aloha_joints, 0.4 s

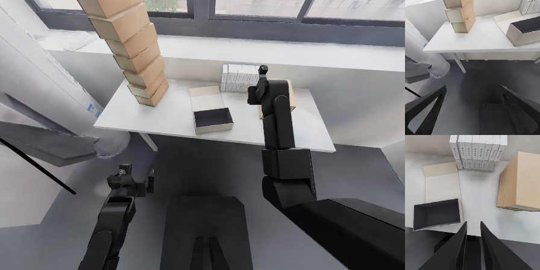R joints -23 2 3 -91 -2 -2 78, 645 -203 235, 59 -1 -81, 0 -100 1, 24. L joints -38 -8 6 119 1 1 -25, 342 274 148, 82 10 -56, 2 -99 -16, 99. Torso joints 12. Base. Camera 216 23 650, 50 0 -86, 0 -100 0
[-0.670, -0.138, 0.097, 2.071, 0.016, 0.026, -0.445, 0.99, -0.407, 0.041, 0.046, -1.587, -0.034, -0.042, 1.357, 0.24, 0.012, 0.000, 0.000, 0.000]

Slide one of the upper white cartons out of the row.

[-0.670, -0.138, 0.097, 2.071, 0.016, 0.026, -0.445, 0.99, -0.406, 0.041, 0.045, -1.587, -0.034, -0.042, 1.357, 0.25, 0.012, 0.019, 0.006, -0.006]
